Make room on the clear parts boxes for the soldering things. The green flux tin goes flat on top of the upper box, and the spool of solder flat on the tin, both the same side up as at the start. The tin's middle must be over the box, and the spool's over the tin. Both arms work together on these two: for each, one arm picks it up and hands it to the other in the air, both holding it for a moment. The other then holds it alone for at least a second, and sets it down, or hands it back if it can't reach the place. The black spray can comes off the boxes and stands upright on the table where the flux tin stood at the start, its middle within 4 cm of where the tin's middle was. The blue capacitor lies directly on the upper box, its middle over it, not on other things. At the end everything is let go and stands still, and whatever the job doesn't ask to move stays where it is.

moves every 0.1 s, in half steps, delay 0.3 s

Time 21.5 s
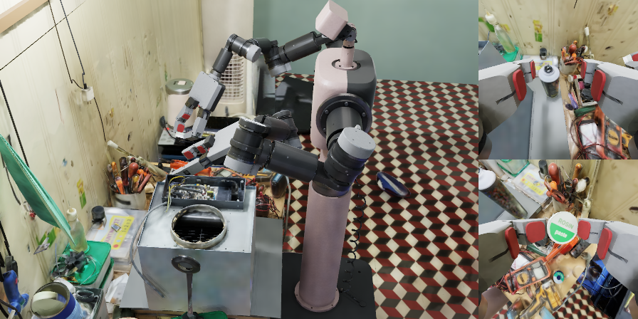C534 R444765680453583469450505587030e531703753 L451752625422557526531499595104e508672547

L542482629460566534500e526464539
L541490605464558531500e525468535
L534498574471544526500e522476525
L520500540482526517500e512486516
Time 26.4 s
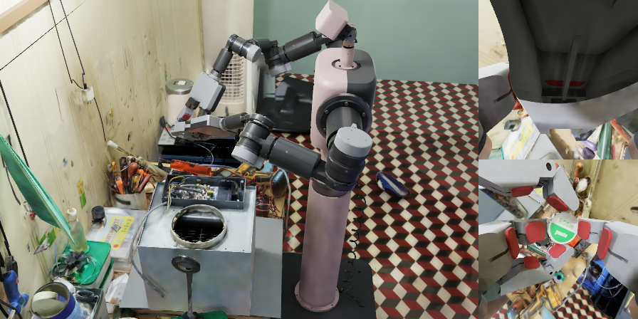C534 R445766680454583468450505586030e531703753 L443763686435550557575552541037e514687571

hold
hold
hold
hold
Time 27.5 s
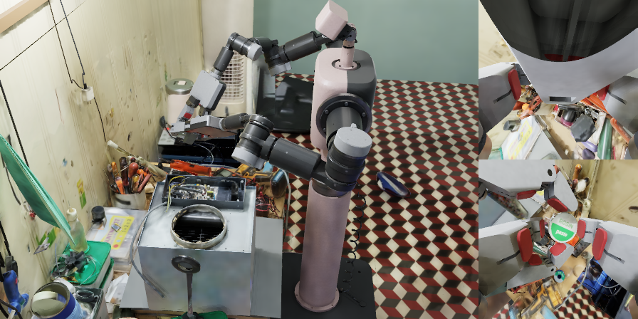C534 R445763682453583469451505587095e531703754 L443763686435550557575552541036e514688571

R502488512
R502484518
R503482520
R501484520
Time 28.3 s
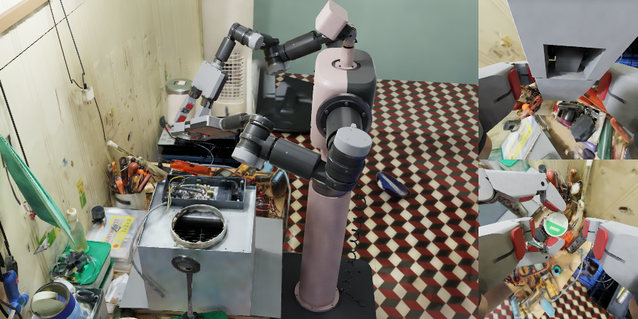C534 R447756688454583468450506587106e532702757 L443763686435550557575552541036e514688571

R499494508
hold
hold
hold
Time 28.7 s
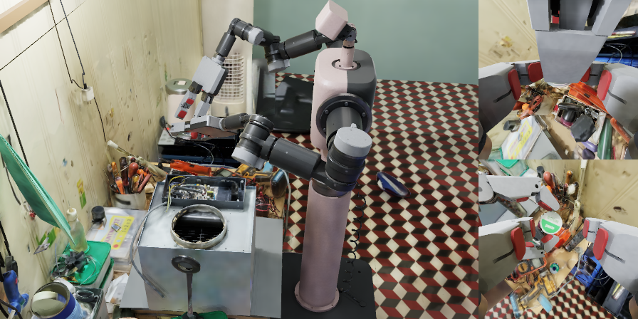C534 R447754691454583468450506586106e533700759 L443763686435550557575552541036e514688571

hold
L490504485496498503490e502492502
L462512443483492510490e507474509
L419508380469482522490e517452518
L376484315458470534490e526436525
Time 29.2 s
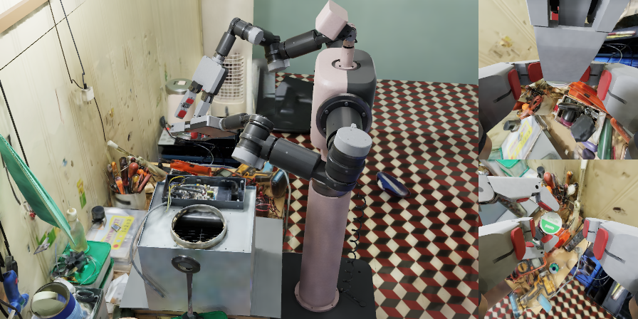C534 R447754691454583468450505586106e533700759 L443764685434550556575552541036e515686572

L343438257453458541490e534432528
L341382223456450544490e538434525
L411414341476472528490e522464513
L433400350479474527490e522470511
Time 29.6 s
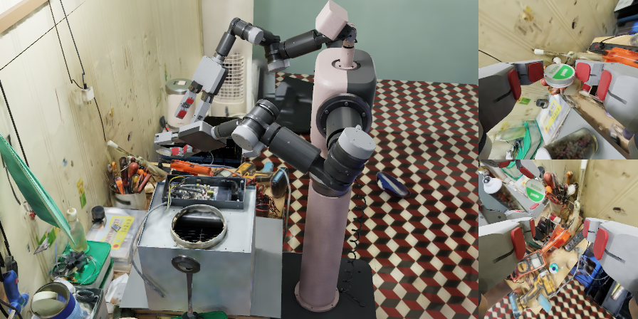C534 R447754691454583468450505586106e533700759 L418761646414545525552578535036e518676576

L428364298478462533490e526464515
L451382351485472526490e519474507
L487456449495490509490e508490503
L497492492
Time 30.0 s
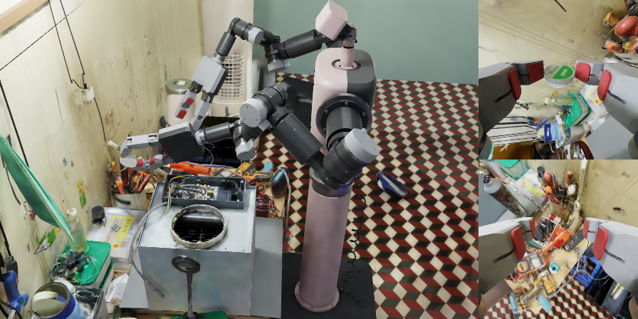C534 R447754691454583468450505586106e533700759 L398734602403523492520594529036e524668579

hold
hold
hold
R495506495498500502500e502508500
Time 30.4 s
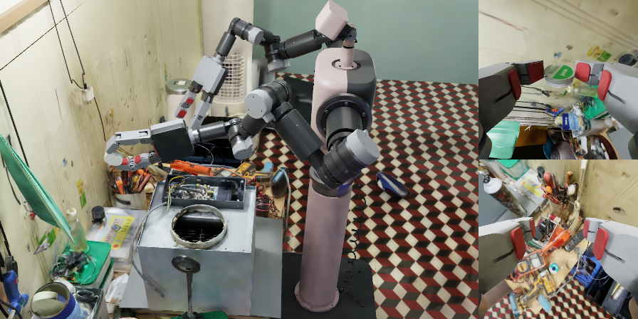C534 R447754691454583468450505586106e533701758 L396729596403520487515595528036e525665580

R483518480497500505500e501524496
R471536464495498509500e502542488
R464550446494494513500e506560483
R464562430492492515500e511572476
R470566413490490517500e519582473
R482566399489486522500e528588468
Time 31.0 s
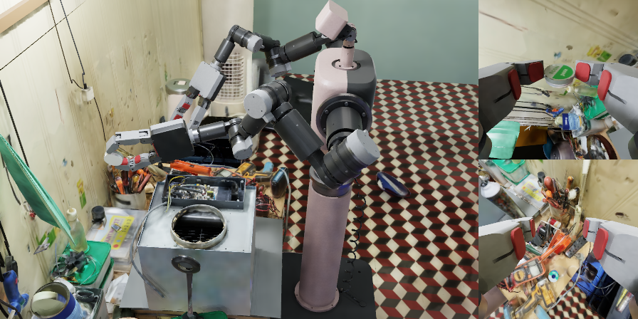C534 R441760684448578464448504585106e534709756 L396729596403520487515595528036e525665580

R499560389489484522500e536592467
R518552382487482522500e541586464
R534536378485480524500e550580465
R548524382487480522500e550572465
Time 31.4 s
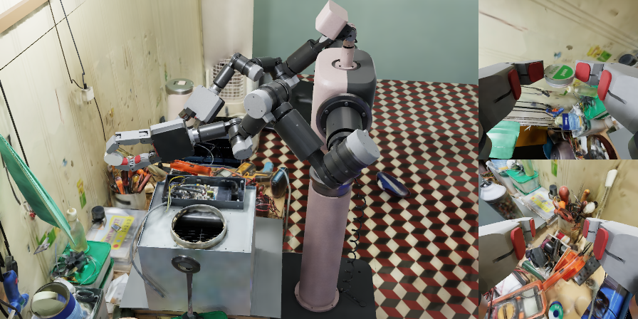C534 R436772663440565453439501579106e540727750 L396729596403520487515595528036e525665580

R554512392488482518500e548558467
R552502410488486516500e543546472
R545496433489490512500e534534481
R529500462495494505500e521518489
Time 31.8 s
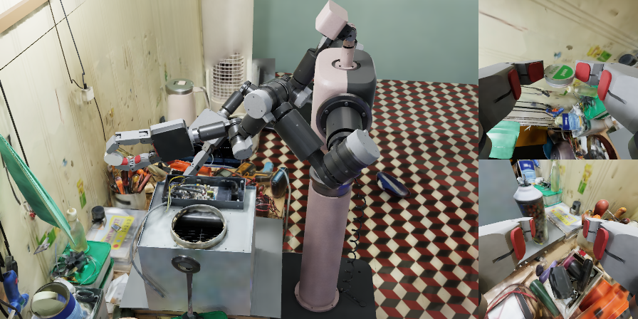C534 R444777637438548438428497569106e549742743 L396729596403520487515595528036e525665580

R510502486e507506495
R504502497
hold
hold
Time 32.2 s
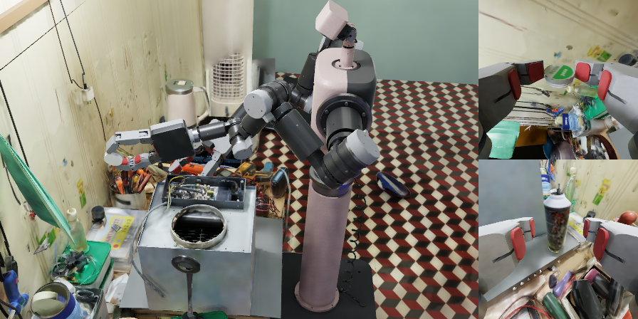C534 R450776628439542432425496566106e555747740 L396729596403520487515595528036e525665580

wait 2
R495502495e495496497
R484510484e488492486
R472516470e480488470
R464520460500498500500e474482459
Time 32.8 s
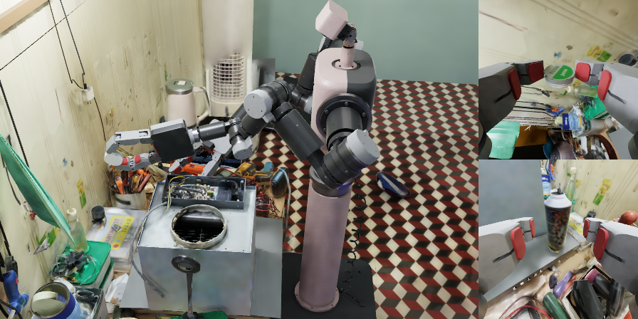C534 R451777627439542432424496565106e554747738 L396729596403520487515595528036e525665580

R462524457e471478453
R464520457e473474451
R471516462e476474457
R478510471500498500500e481478464
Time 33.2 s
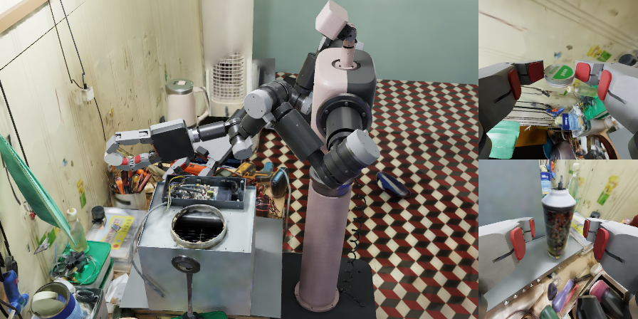C534 R443782619440542432424496565106e550744732 L396729596403520487515595528036e525665580

R488506484e489486477
R495502493e497494490
hold
hold
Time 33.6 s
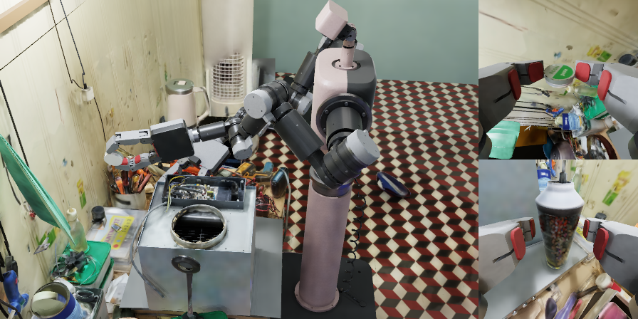C534 R439784613441542431423496564106e546740725 L396729596403520487515595528036e525665580

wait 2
R500500500500500500460
R500500500500500500460
R500500500500500500460
R500500500502500500460
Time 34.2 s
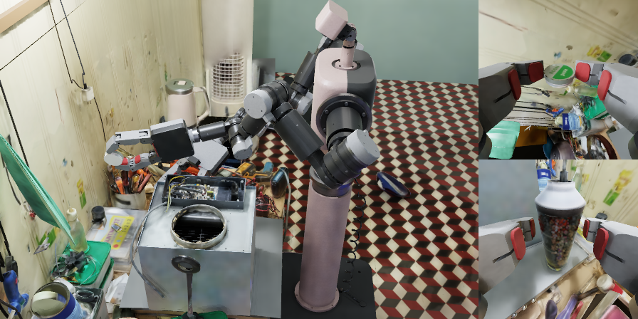C534 R438784613441542431423496564074e545739724 L396729596403520487515595528036e525665580

R500500500500500500460
R502498498500500500460
R500500502500500500460
hold
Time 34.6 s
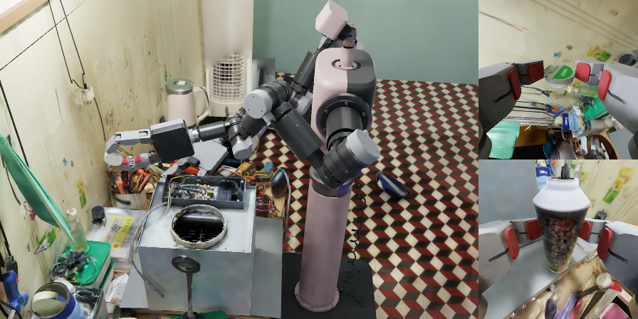C534 R438784613441542431423496564050e545739724 L396729596403520487515595528036e525665580

hold
hold
hold
hold
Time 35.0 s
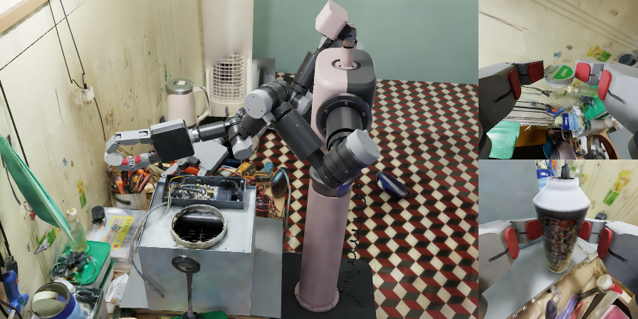C534 R438785613441542431423496564050e545739724 L396729596403520487515595528036e525665580

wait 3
R500496500e496498503
R499480506e495496511
R500462514e497498519
R503446520500502502490e496498527
R507436523e495498535
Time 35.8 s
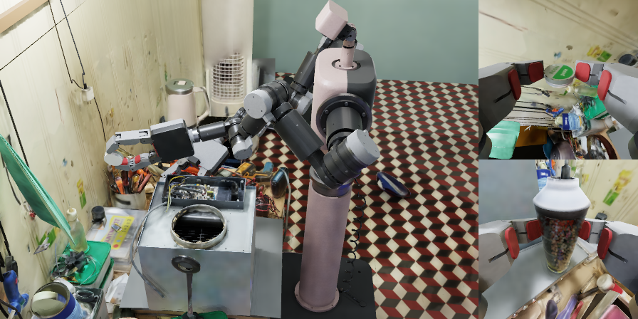C534 R438783613441542431423496564050e545739726 L396729596403520487515595528036e525665580

R517432524498502502490e495496539
R524430527e496496541
R530436528e497492539
R532444526e497492535
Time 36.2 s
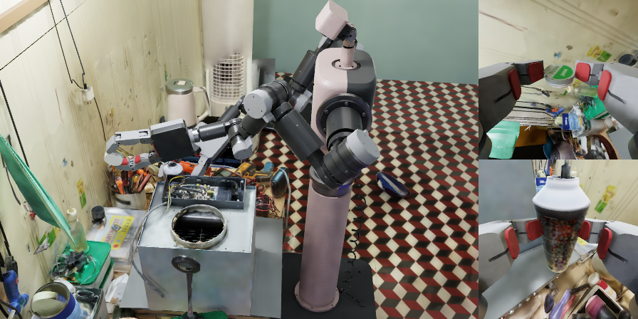C534 R440769618439541432425496566050e544738732 L396729596403520487515595528036e525665580

R531452522500498500490e498492531
R526464517e497494523
R516478510e500496514
R507494505e501498506
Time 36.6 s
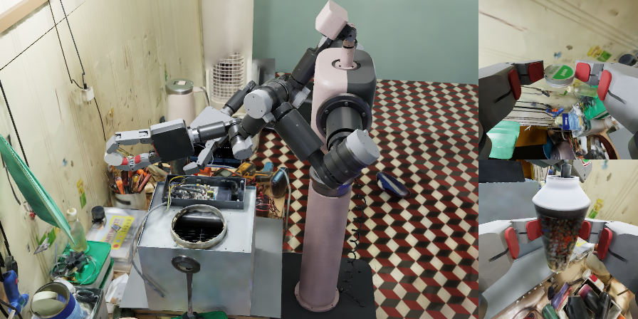C534 R447757624439541432424496565050e543737739 L396729596403520487515595528036e525665580

hold
hold
hold
hold
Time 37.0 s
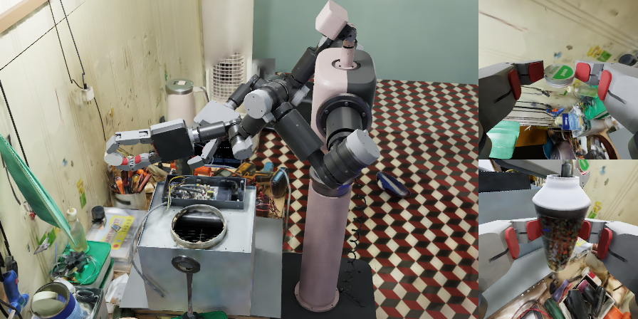C534 R449755625439541432424496565050e544736741 L396729596403520487515595528036e525665580

R500496498e502502498
R502488498494502503490e513516492
R502478498489506506490e532538483
R499474508485510506490e549554471
R494468527481516507490e568564462
R484474559480526505490e583566456
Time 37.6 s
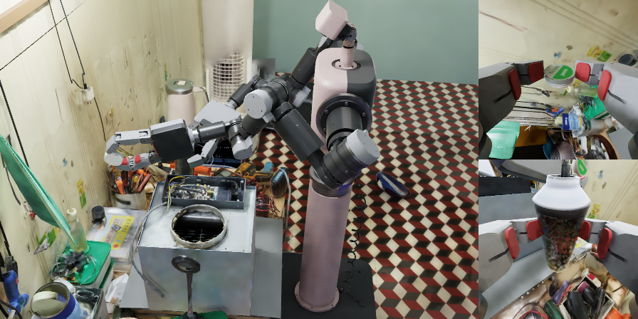C534 R449752625437537432426497567050e548741739 L396729596403520487515595528036e525665580

R477488594482534502490e596562450
R474508633486542500490e608554447
R481536670489548495490e618544445
R497566698497552490490e620530447
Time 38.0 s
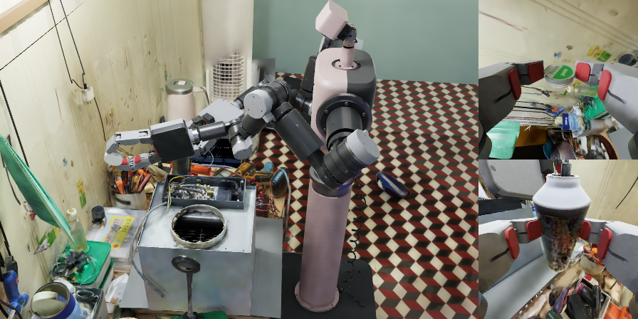C534 R445746638423525441440503580050e565753731 L396729596403520487515595528036e525665580

R515588714504554487490e614514448
R539598711508550485490e606502451
R559598698509544481490e593494457
R567586666511538480490e574488466
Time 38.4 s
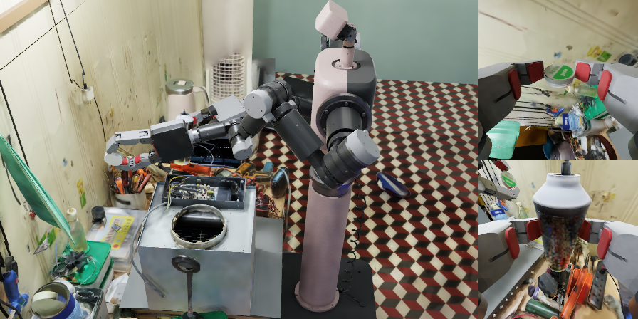C534 R444757681407528474475507597050e588760720 L396729596403520487515595528036e525665580

R559566623510528486490e555488474
R538538569507516491490e532492485
R515516524503506495490e509498495
hold
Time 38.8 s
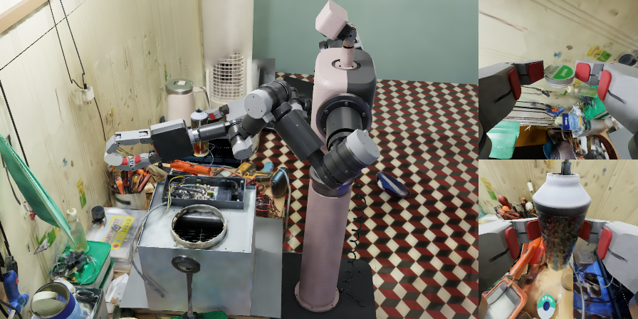C534 R457775717408540504504500600050e604759712 L396729596403520487515595528036e525665580

hold
hold
hold
R500502500e501502506
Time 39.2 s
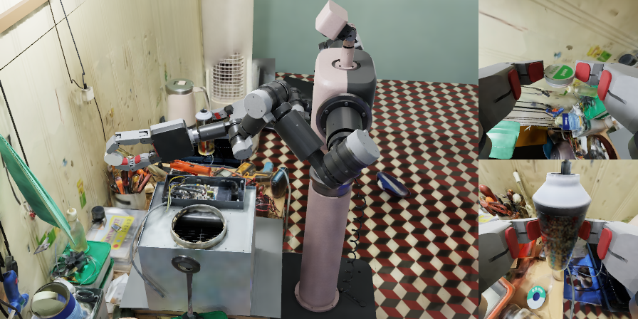C534 R458777720409542507507498600050e607758711 L396729596403520487515595528036e525665580

R500508500e502504512
R498518498e503504520
R498526498500504500490e502508530
R500532498e501508536
R499536496e501508540
R499542496502502500490e500506544
